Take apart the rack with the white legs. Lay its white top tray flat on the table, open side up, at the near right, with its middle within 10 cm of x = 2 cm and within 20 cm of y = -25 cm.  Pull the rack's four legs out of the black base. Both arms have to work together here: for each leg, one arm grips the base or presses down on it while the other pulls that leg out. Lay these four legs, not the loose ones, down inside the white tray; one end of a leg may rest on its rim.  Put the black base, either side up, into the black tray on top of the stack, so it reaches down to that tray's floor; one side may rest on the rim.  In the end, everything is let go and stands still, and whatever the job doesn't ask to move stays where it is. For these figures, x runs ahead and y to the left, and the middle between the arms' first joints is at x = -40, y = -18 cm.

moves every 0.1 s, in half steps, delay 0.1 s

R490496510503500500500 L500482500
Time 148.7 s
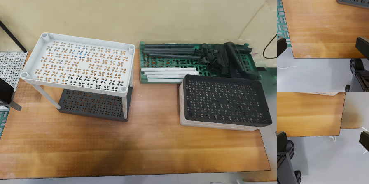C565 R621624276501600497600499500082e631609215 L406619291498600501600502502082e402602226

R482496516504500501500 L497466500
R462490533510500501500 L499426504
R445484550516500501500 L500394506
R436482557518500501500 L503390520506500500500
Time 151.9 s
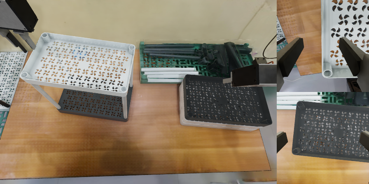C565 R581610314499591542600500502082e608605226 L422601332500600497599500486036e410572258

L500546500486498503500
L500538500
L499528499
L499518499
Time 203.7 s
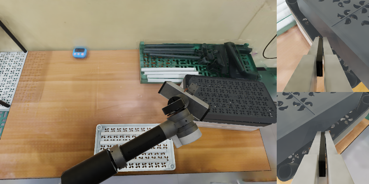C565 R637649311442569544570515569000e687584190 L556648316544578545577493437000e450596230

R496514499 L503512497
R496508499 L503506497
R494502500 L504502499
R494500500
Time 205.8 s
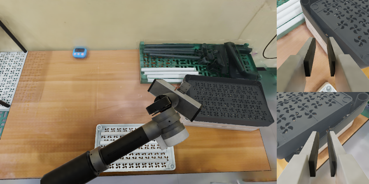C565 R644641306440568543569516571011e692578185 L544635312545577545576492436018e439600229

R511414446500500500536 L426428461500500500531
R507438459500500497524 L446448472501500499517
R507464473500500497513e514476472 L466468483501500499511
R503482486e501494484 L486486492
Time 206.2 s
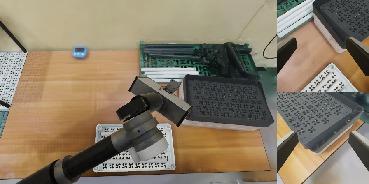C565 R645627297440568543569516571060e698569177 L531623306546577545576492436060e431603227

R500498494
hold
hold
hold
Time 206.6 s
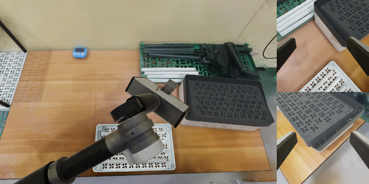C565 R645626296440568543569516571060e698569176 L531623306546577545576492436060e430603227

hold
hold
hold
hold
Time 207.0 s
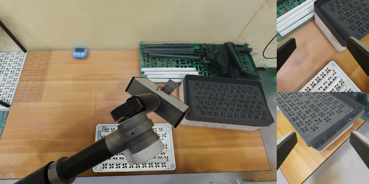C565 R645626296440568543569516571060e698569176 L531623306546577545576492436060e430603227

hold
hold
hold
hold
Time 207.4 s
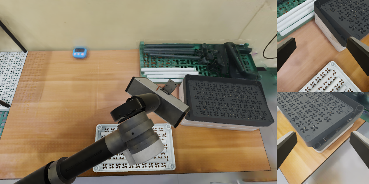C565 R645626296440568543569516571060e698569176 L531623306546577545576492436060e430603227

hold
hold
hold
hold
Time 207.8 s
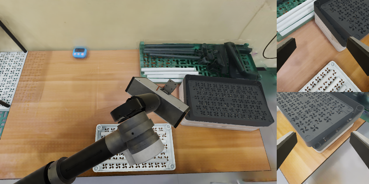C565 R645626296440568543569516571060e698569176 L531623306546577545576492436060e430603227

done
